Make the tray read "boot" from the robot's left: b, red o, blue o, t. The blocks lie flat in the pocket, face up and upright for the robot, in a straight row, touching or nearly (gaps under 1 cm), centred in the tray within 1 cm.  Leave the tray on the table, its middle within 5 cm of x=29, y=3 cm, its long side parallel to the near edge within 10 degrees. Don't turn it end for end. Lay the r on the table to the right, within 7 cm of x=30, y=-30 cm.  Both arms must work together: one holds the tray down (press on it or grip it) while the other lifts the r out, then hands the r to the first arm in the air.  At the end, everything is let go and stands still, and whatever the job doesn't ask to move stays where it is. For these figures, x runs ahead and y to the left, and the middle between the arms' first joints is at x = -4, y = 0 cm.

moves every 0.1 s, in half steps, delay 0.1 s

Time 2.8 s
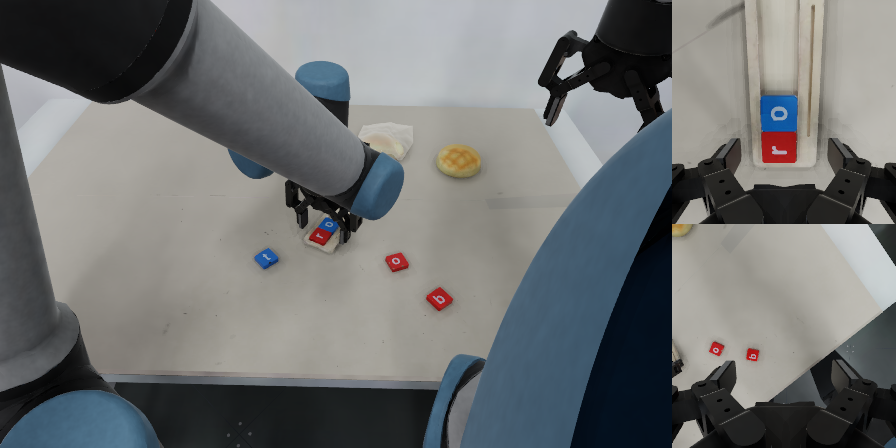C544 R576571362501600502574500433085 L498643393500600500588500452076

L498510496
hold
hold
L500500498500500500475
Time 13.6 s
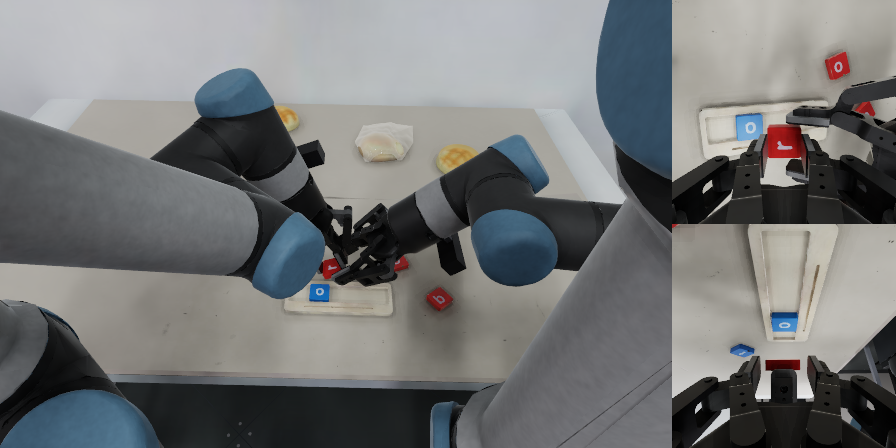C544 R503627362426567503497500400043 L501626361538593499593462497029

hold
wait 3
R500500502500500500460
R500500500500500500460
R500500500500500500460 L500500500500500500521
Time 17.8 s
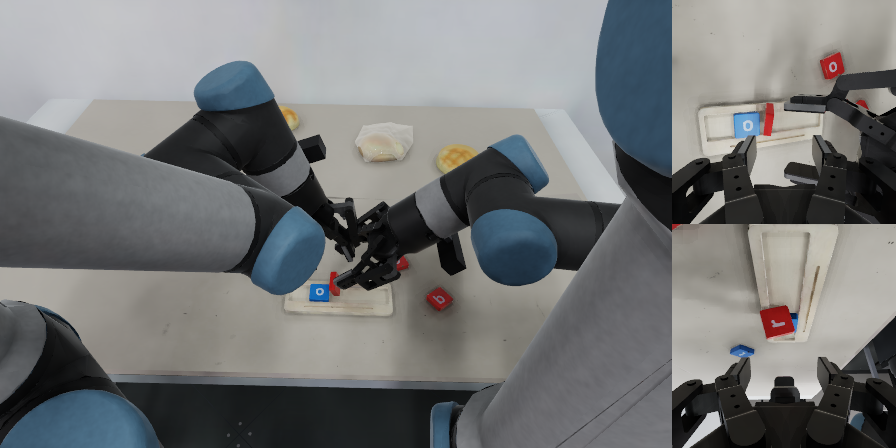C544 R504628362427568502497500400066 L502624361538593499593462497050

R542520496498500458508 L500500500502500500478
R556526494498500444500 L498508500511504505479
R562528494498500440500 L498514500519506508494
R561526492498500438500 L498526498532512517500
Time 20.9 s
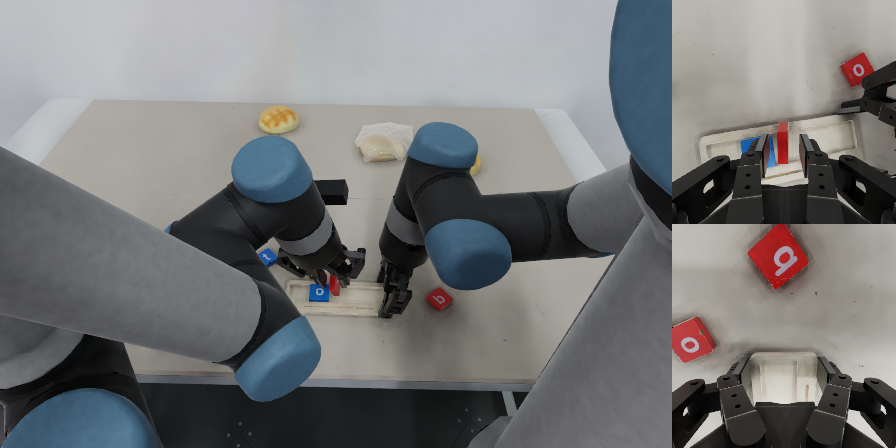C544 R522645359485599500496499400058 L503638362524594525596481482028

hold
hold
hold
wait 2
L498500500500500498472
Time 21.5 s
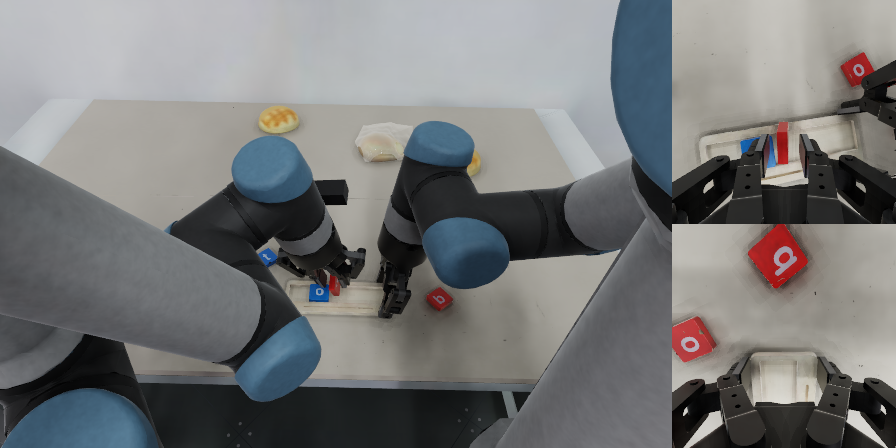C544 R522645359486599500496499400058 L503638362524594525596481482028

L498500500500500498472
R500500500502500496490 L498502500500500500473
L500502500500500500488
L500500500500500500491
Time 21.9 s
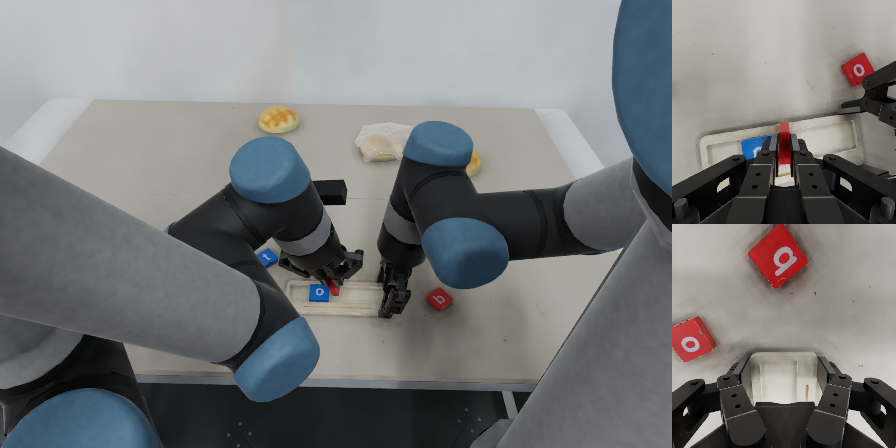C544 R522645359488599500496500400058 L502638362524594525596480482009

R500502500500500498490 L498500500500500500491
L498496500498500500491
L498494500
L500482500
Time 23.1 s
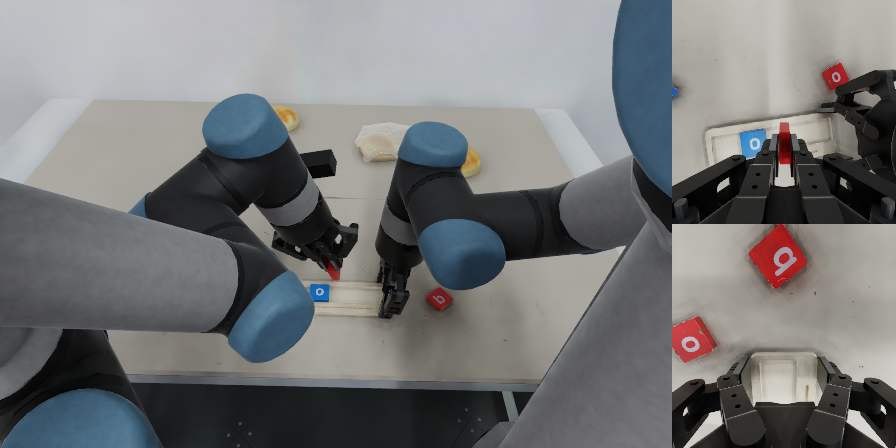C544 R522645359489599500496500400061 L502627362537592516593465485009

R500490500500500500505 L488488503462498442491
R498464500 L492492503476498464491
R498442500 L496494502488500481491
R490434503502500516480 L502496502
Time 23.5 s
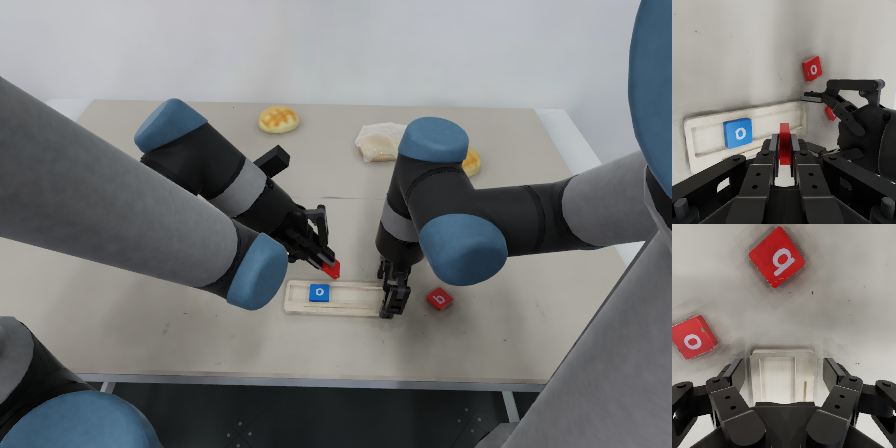C544 R522642359489599500496500400070 L500626362563577498577437497009

R482444506501500530480 L500498504
R467454509501500554480 L500496502
R457458510502500564494 L500496502
R453458513504500574500
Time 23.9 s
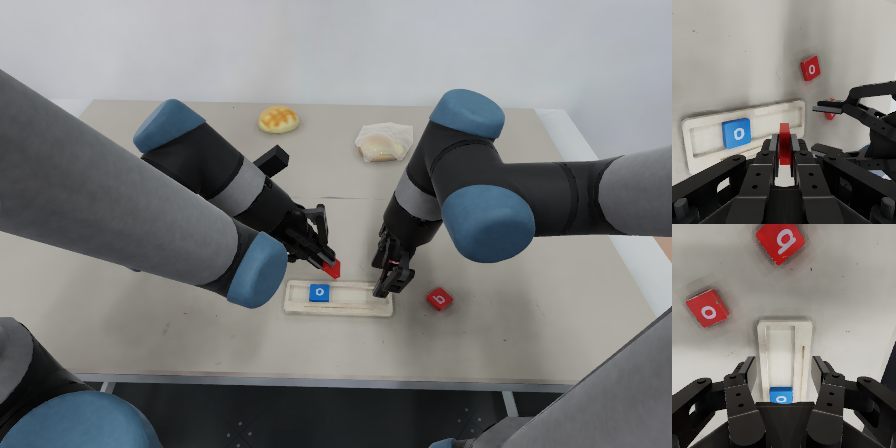C544 R518632360468595500496499400050 L500625362564577497577436497009

R453458513504500576500
R457466510503500566500
R459476508504502556500
R464496504501502532500
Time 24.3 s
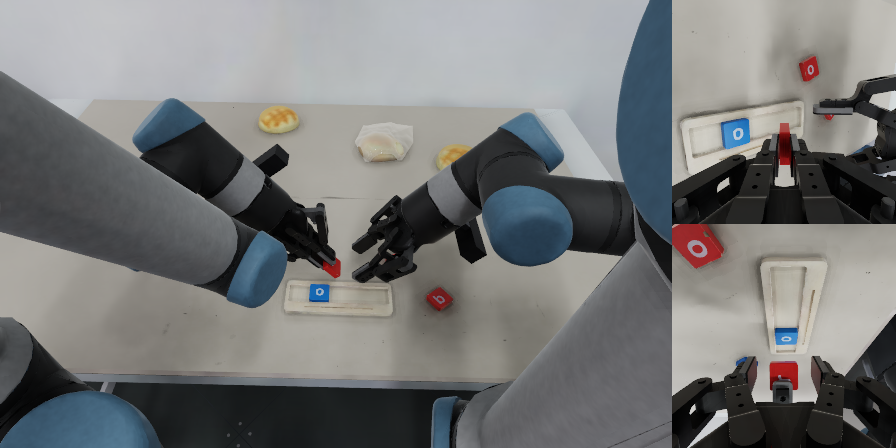C544 R510625362431572502497500400050 L500625362564576497576435497009

R468510503500500518500
R474520501
R476518500
R486510499
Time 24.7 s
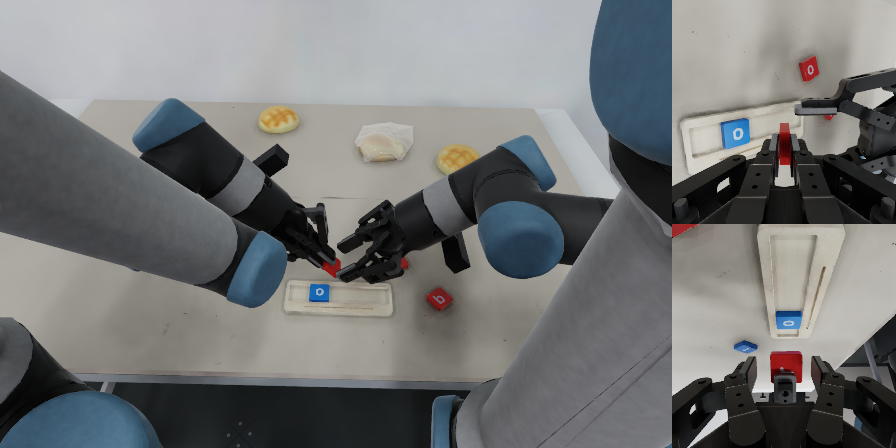C544 R504627363423564502497500400050 L500625362565576497576435497009

R492504499
hold
hold
hold
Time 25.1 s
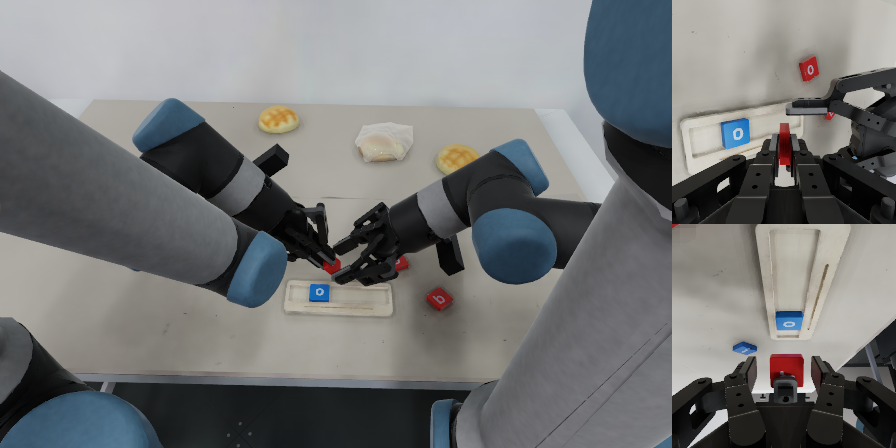C544 R503628363423564502497500400050 L500625362565576497576435497009

hold
R498500498500500500492
R498500498502500500492
R498500496502500500492
R498500496
hold
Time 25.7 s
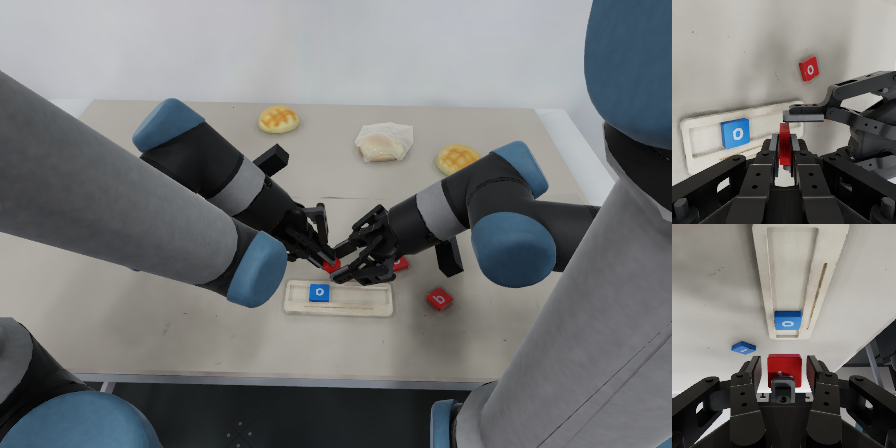C544 R503628362423564503497500400042 L500625362565576497576435497009

hold
hold
hold
R500498500500500500460
R500500500500500500460
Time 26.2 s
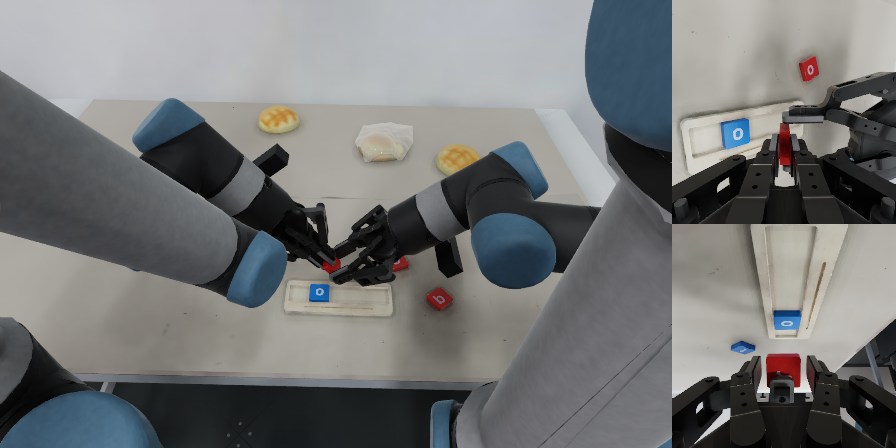C544 R503628362423564503497500400041 L500625362565576497576435497009

R500500500500500500460
R500500500500500500472
R500500500500500500471 L500500500500500500521
R500500500500500500471 L500500500500500500521
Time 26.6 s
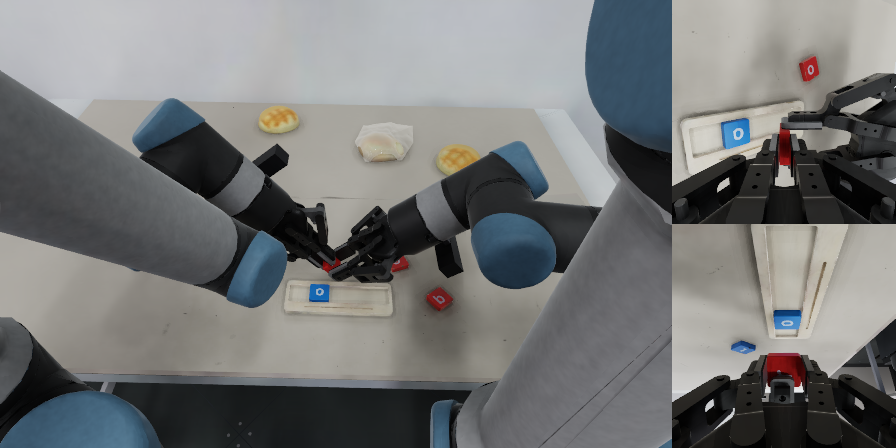C544 R503628362423564503497500400029 L500625362564576497576435497009

L498496500500500500521
L494494501500500500511
R508500499500500498490 L482480502
R516502500499500494490 L474470501
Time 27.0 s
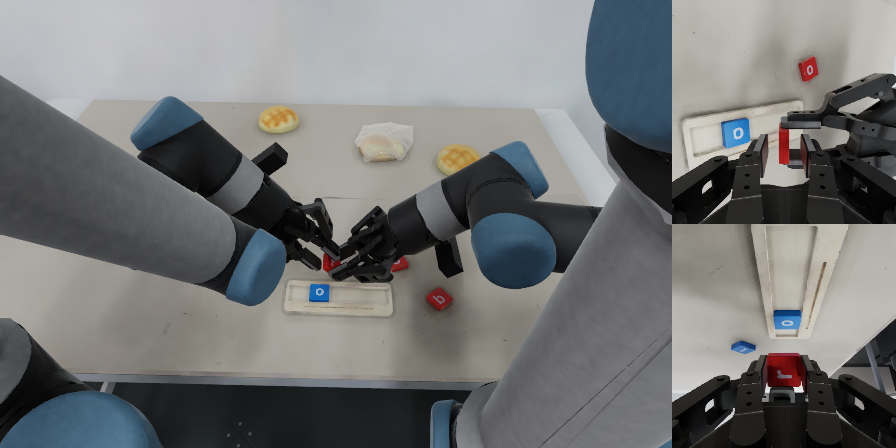C544 R503628362423564503497500400029 L499624363565576497576435497030

R560504500500500482490 L478474500502504502500
R597506500499500472490 L488490499504510504500
R639504502500500460490 L498512498513534513500
R653504503500500456490 L500522498520556520500
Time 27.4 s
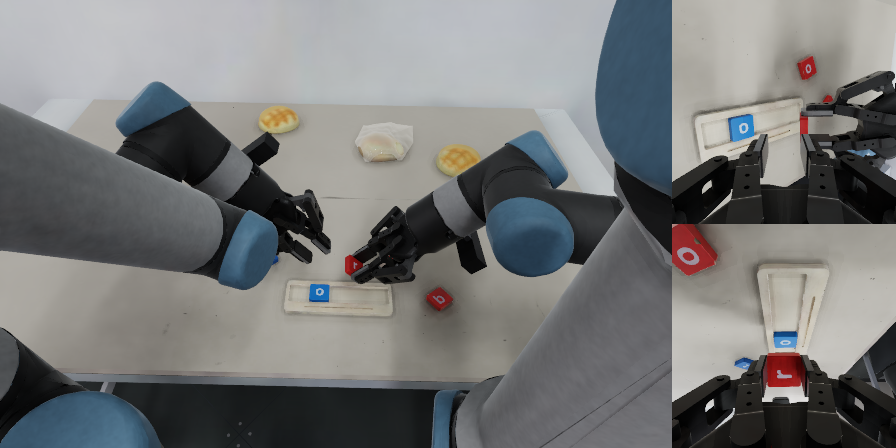C544 R514629362431573502497500400029 L496621363563577496577437492030

R663504504499500454490 L502532496529578527500
R663506502499500454490 L500536496531586531500
R661506502499500454490 L500540496535590533500
R663504502499500454490 L500540496535590533500
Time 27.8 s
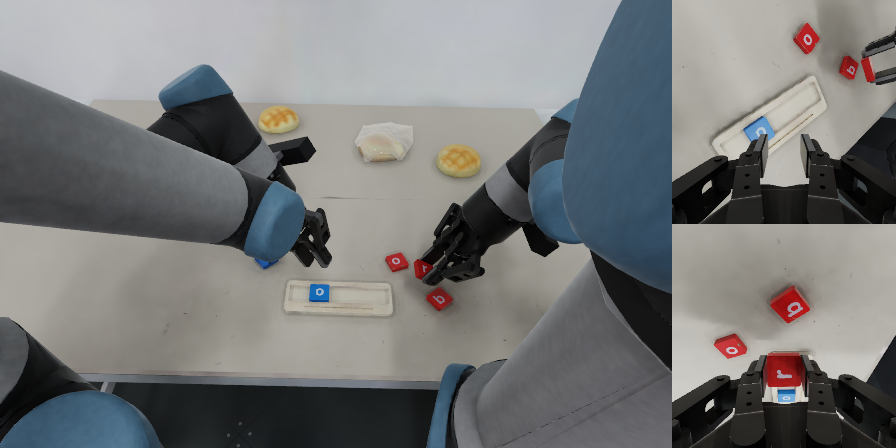C544 R542630361454589501497500400029 L496626362545588486572455447030

R663504502499500454490 L500540496533590533520
R663504502499500454490 L500540496533592533520
R657514502500500456490 L500540498531590533519
R651524503500500458490 L500538498531588531507
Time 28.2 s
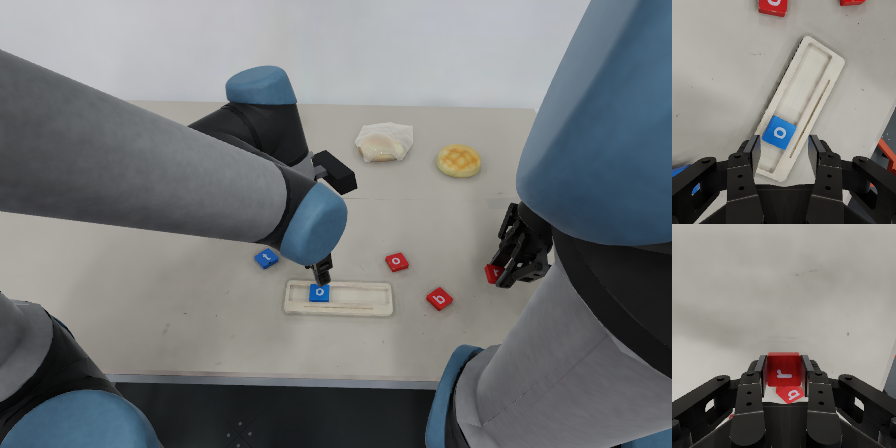C544 R570632361481598500497500400029 L496632362518598488536482409046

R611536501499500470490 L500530498525568526500
R572540499500500480490 L498524496518550518500
R530528499499500492490 L498514496509522509500
R514516501 L498508496503510506500
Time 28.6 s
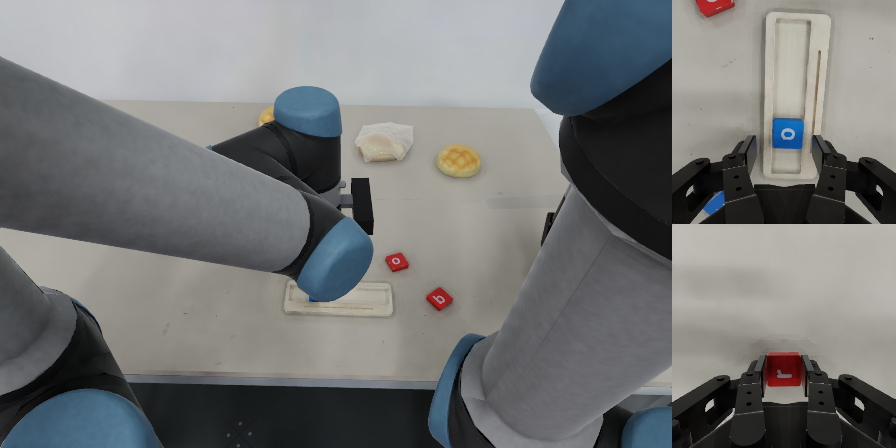C544 R588637361499600500497500400029 L496637362502600499499499400050

R502504500 L498504498
L498504498
L498504498
L498504498
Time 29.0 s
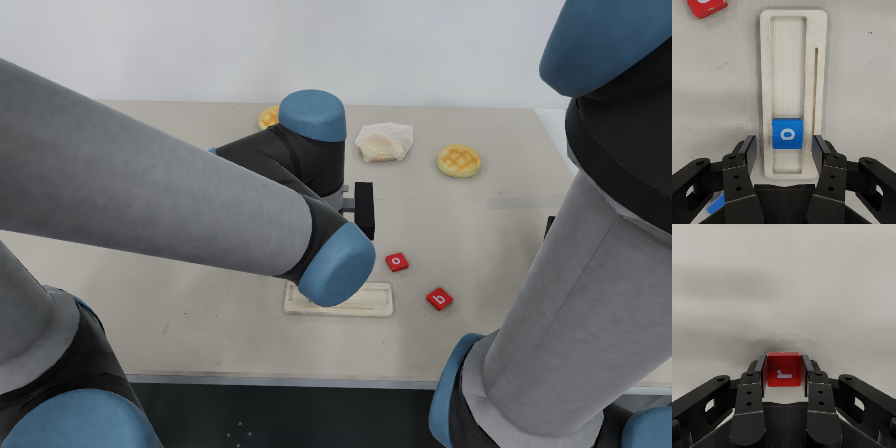C544 R589638361500600500497500400029 L496637362500600500496500400050

L498504498
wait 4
R502502500 L502502498
R502504500 L504506498
R500512500 L504514498
R500518500 L504522498
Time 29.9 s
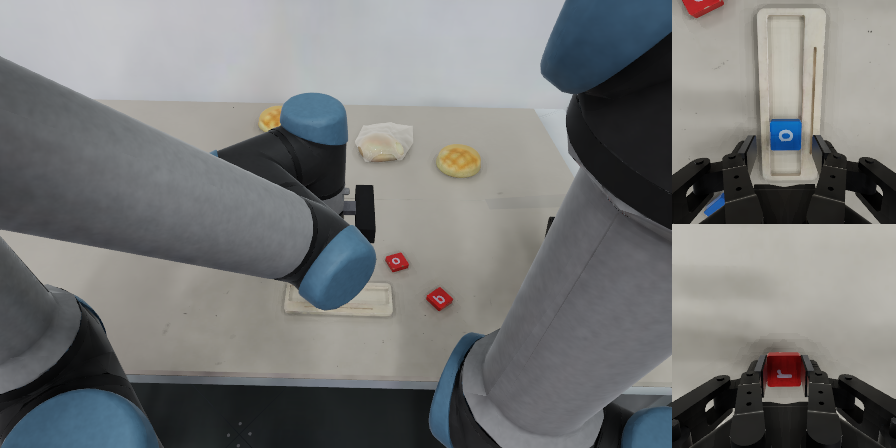C544 R589639361500600500497500400029 L496638362500600500496500400050

R500522500 L502522498
R500522500 L502518498
R500516500 L500508500
R500512500
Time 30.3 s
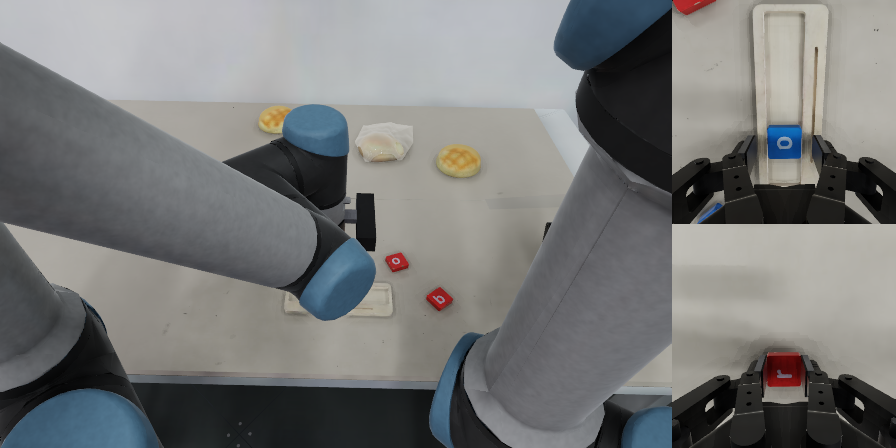C544 R590642362500600500497500400029 L497642361500600500496500400050

R500504500500500500521
R498502498500500500521
R500500498500500500521 L500500500502500500460
R500500498500500500515 L500498500502500500460
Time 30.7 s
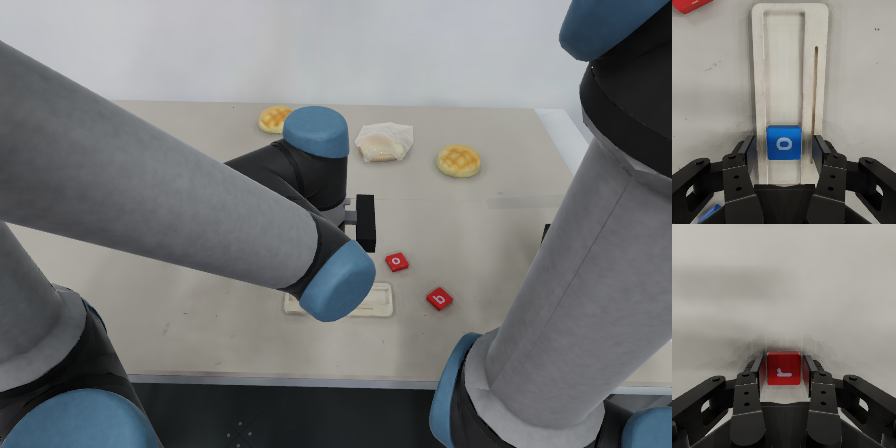C544 R590643362500600500497500400041 L497642361500600500496500400049

R500488500 L500498500500500500460
R498478500 L500494502500500498467
R496452500 L502496502500500498471
R492436501500496500500 L502496500500500500471
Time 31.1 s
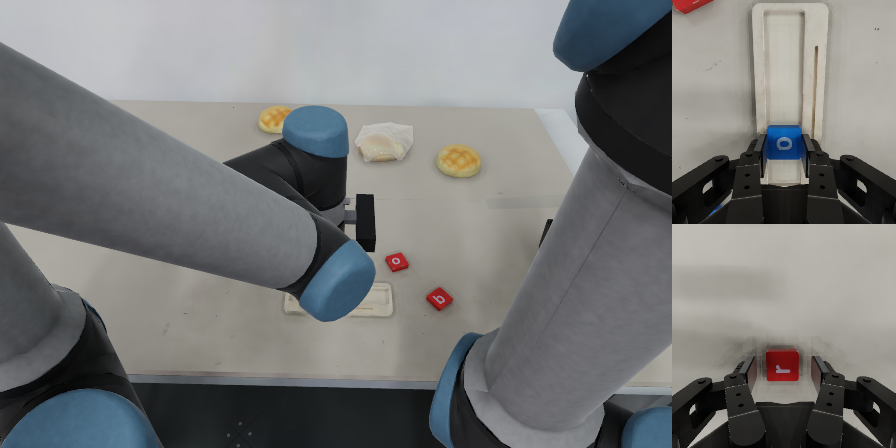C544 R589641361500600500497500400050 L497642361500600500496500400029

R456444500500480500500 L504498500500500500471
R422468500502464500500 L508498499
R377492496502448500500 L524498500
R359496494502440500500 L538500498
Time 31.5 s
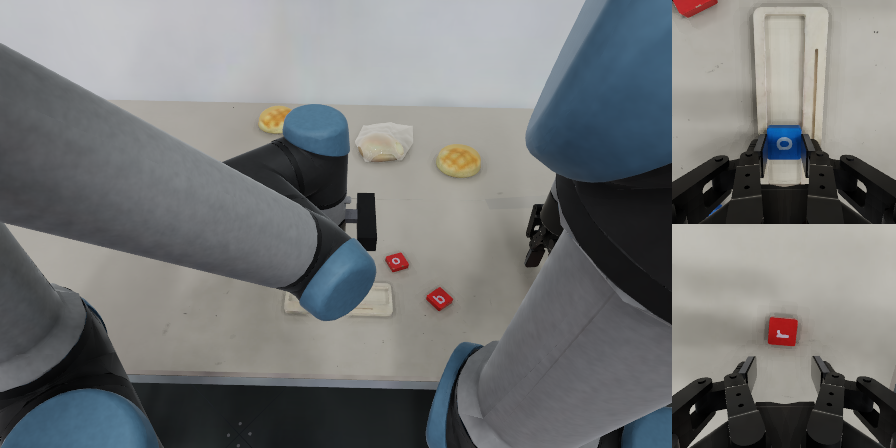C544 R580633361500600500511500401050 L498641361500600500496500400029

R345502494500436500500 L550500499
R349504493500436500500 L552500499
R379512496500450500500 L546500497
R409518497500462500500 L536500498
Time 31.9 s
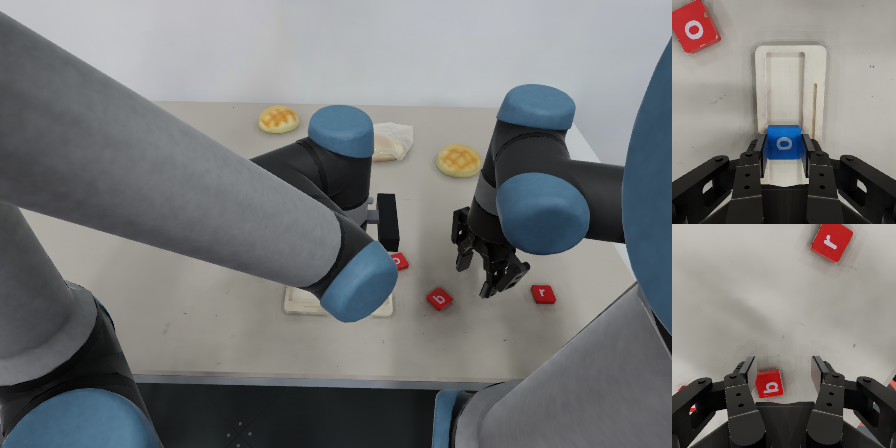C544 R554634360500600500547500412050 L505641361500600500496500400029

R456516500500480500500 L520500498
R480510500500490500500 L510498501
hold
hold
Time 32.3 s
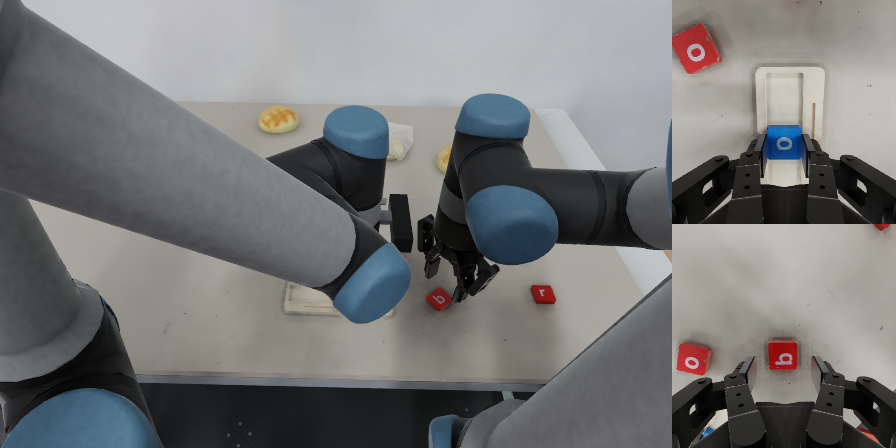C544 R546637359500600499558500419050 L509641361500600500496500400029

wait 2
L502500500
L502502500
hold
L500502500
L500502500500500500514
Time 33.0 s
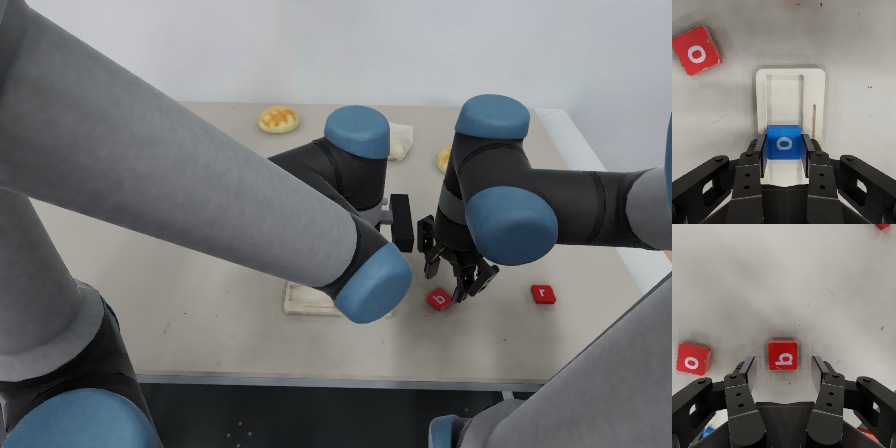C544 R545637359500600499558500419050 L509641361501600500496500400029

L500502500500500500514
L500502498500500500514
L500500498500500500508
L498488498
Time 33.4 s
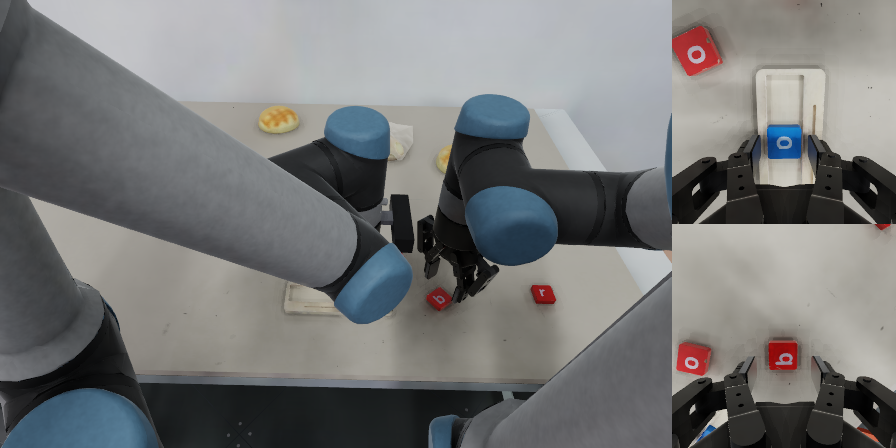C544 R545637359500600499558500419050 L509642361501600500496500400042

L498476500
L496456502500498500500
L493446507500496500500
L462458524500476500507
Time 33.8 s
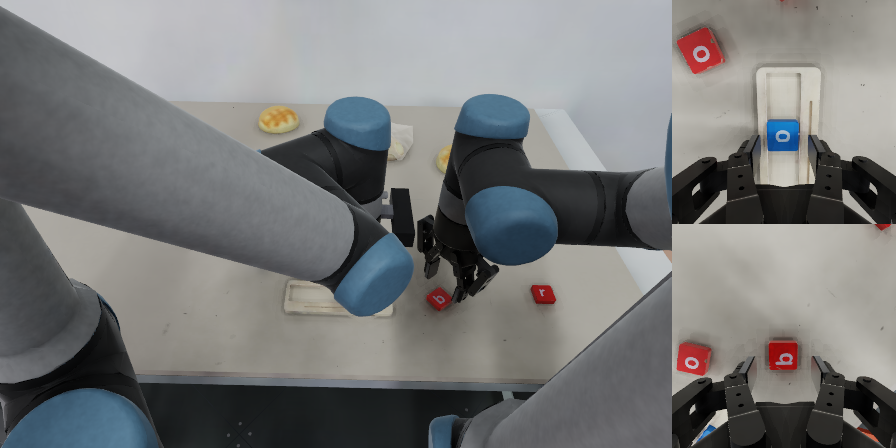C544 R545637359500600499558500419050 L509637361500600500497500400042

L432478541500460500507
L392496561500436500507
L375496571500428500500
L367502574500422500500
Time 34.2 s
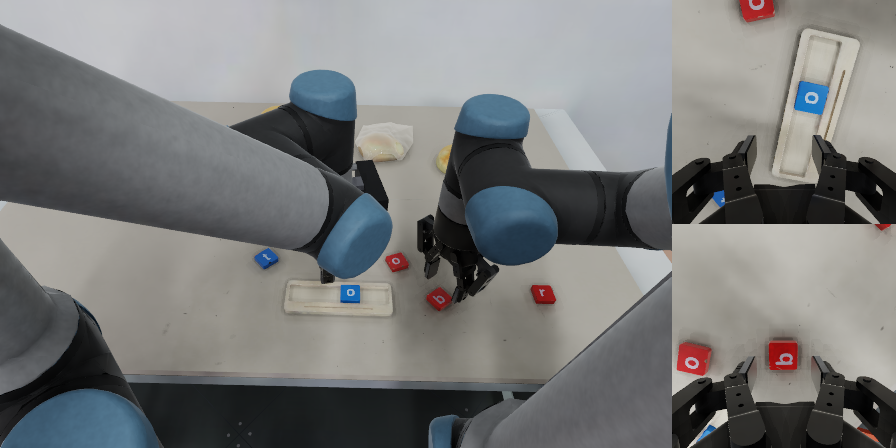C544 R545637359500600500558500419050 L496633368500600500523500403049

L373508571500426500500
L407516552500446500500
L437518537500464500500
L474514517500484500500
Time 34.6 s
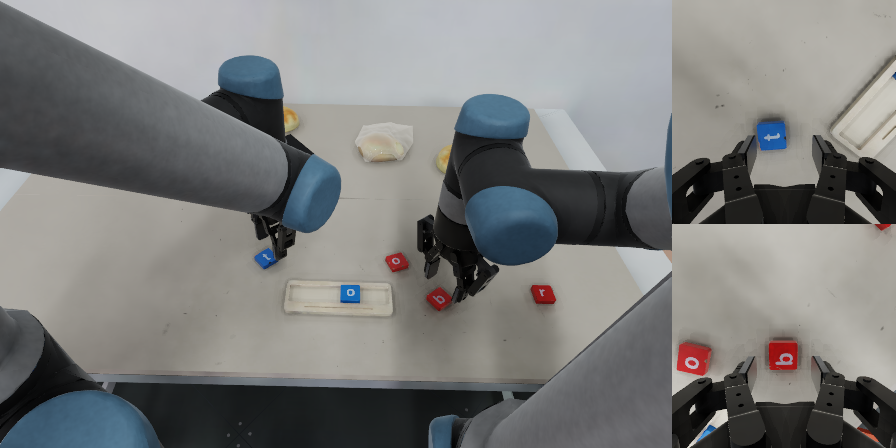C544 R545637359500600500558500419050 L475635379500600500560500420050

L487508509500492500500
hold
hold
hold
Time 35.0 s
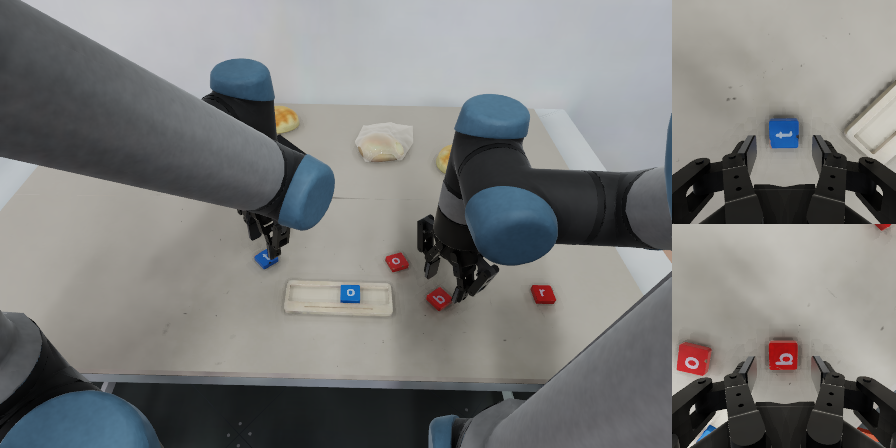C544 R545637359500600500558500419050 L473636381500600500564500423050

hold
R500504500 L500504500
R500508500 L500508500
R498522500 L500522500
R498536498 L500536500
R498538496 L500538498
R500530496 L500530498
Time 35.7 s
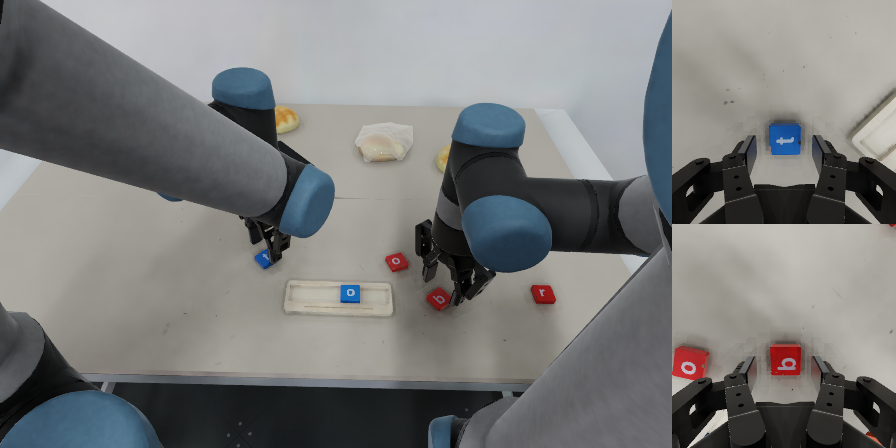C544 R545641360500600500558500419050 L473640381500600500564500423050

R500514496 L500514498
R500508496 L500508498
R500502496 L498502496
R502502496
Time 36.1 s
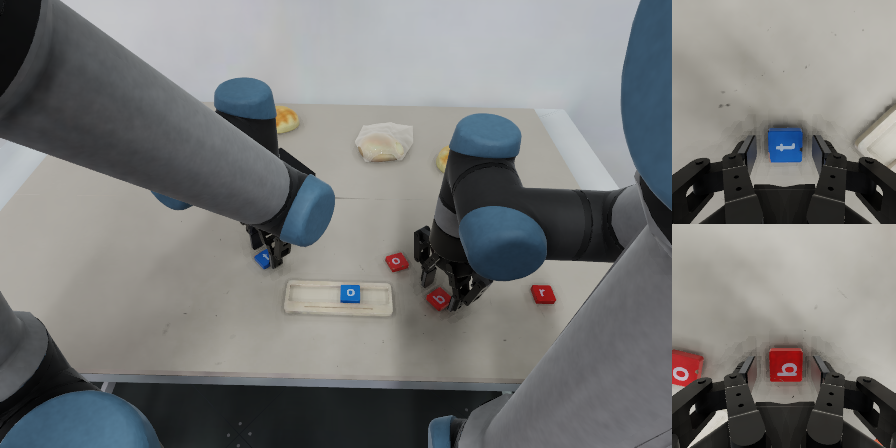C544 R545643360500600500558500419050 L473643381500600500564500423050

R502502496500500500460 L500500496500500500460
R500502496500500500460 L500500498500500500460
R500498498500500500460 L500498498500500500460
R500496498500500500466 L500496500500500500467
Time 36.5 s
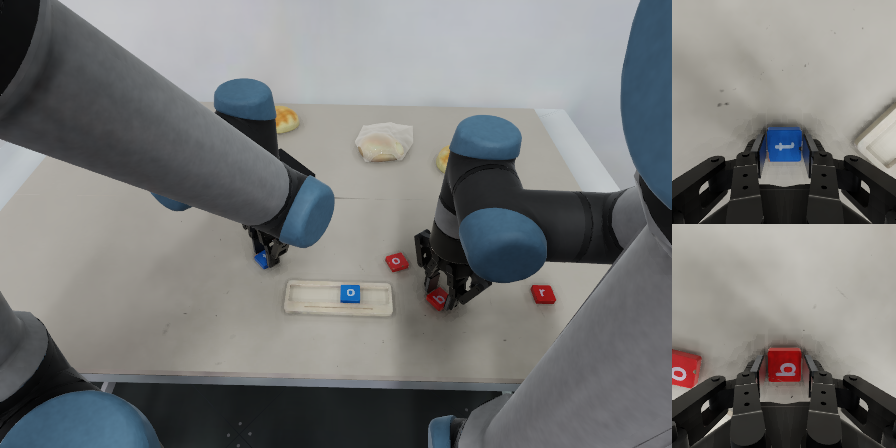C544 R545643359500600500558500419032 L473643381500600500564500423031

R500496500500500500472 L500496500500500500471
R500498500500500500472 L500496500500500500471
R500490500500500500472 L500486500502500500471
R500482500 L500474500
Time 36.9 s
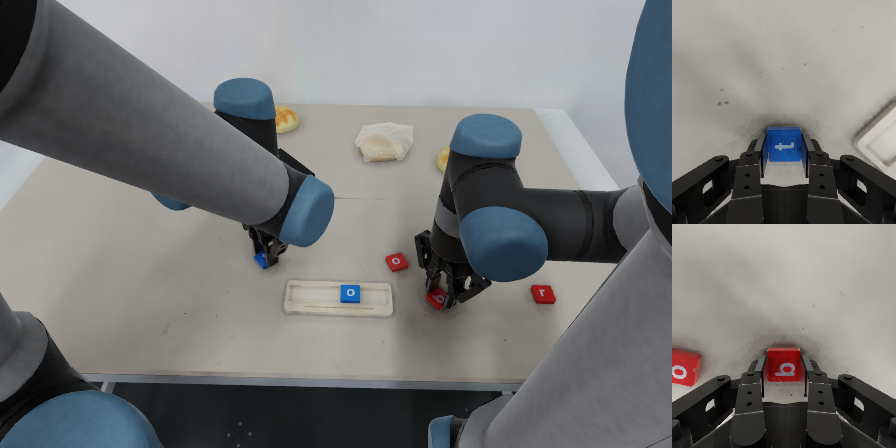C544 R545643359500600500558500419029 L473643381500600500564500423029

R504464502502506500490 L506452499
R506452501502512500490 L510436497500504500490
R522460502502542500490 L545446483500520500490
R534478503500564500490 L573470468500534498490
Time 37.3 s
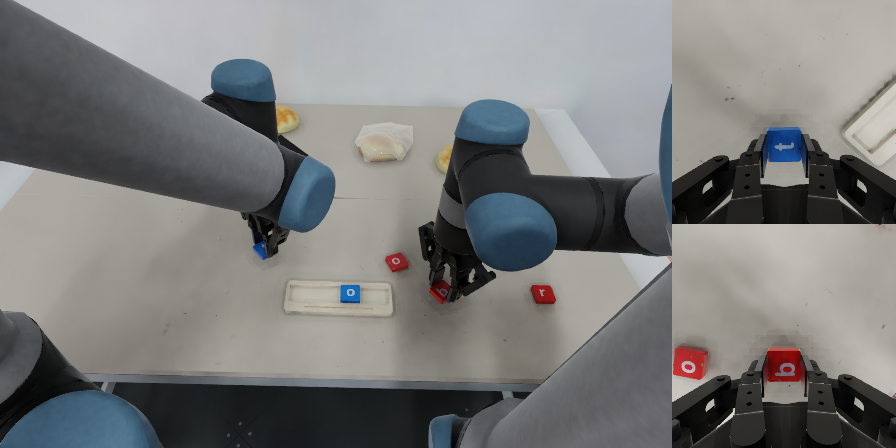C544 R546637359500600500554500416029 L474635380500600500563500422029

R546496501500584500490 L613492448500552498490
R546498501500586500490 L628496439500560500490
R536500498500566500490 L642500431500566500490
R524498500500544500490 L642502431500566500490
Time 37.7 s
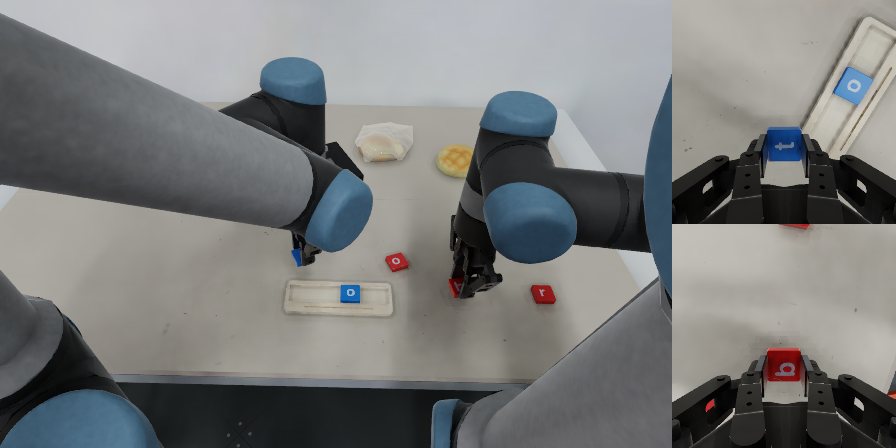C544 R553635359500600500509500400029 L493632371500600500536500407029

R510500499500516500490 L626516439500560500490
R504500500500506500490 L615528446500554500490
L571536467500534500490
L542530482500518500490
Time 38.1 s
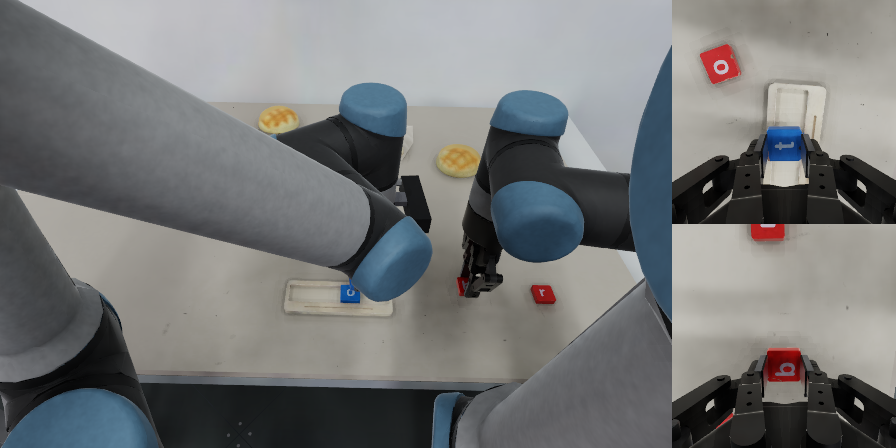C544 R555635359500600500496500400029 L515636361500600500501500400029

L512518497
L506508497
hold
hold
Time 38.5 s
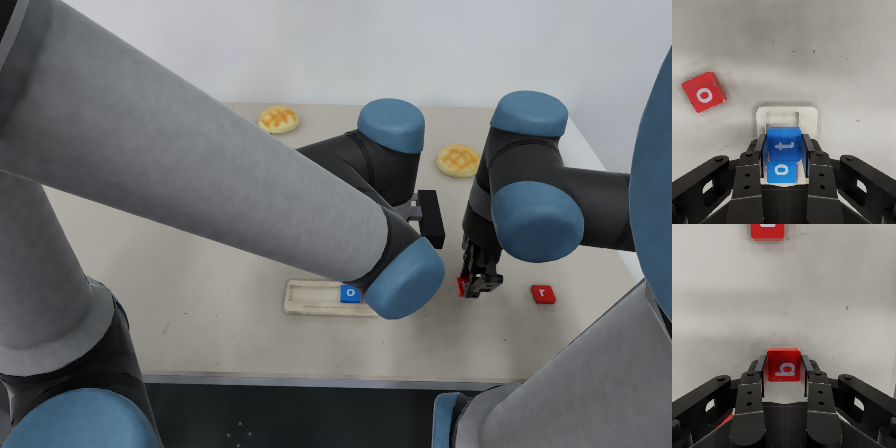C544 R555635359500600500496500400029 L518639360500600500496500400029

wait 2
L502502500
L502504500
L502508500
L502512500
L502512500
L500510500
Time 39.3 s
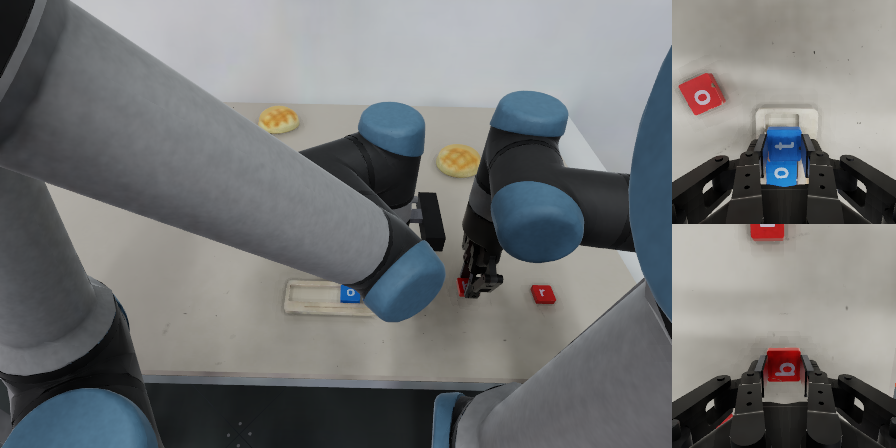C544 R555635359500600500496500400029 L519640360500600500496500400029

L500506500
hold
hold
hold
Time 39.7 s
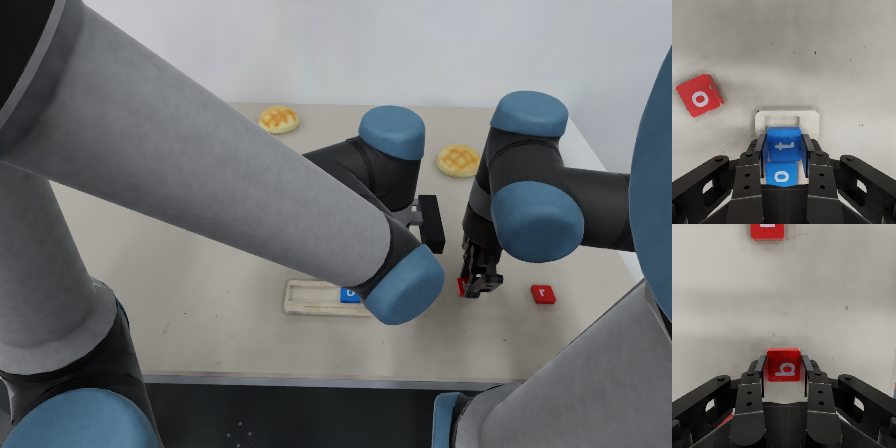C544 R555635359500600500496500400029 L519641360500600500496500400029

L498500502502500500514
L498500504502500500509
L499500510506500499509
L502500516506500499500
